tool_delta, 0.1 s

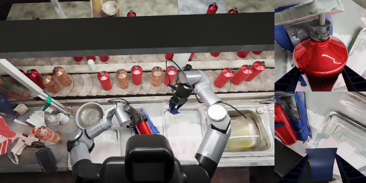R 212 1080 374, -27 92 -29, 83 37 40, 60. L -2 1168 311, 36 93 11, 87 -38 31, 82. Camera 1258, -2 91 42, 100 2 0

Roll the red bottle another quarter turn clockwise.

R500500500500500500459 L500503500520501495459
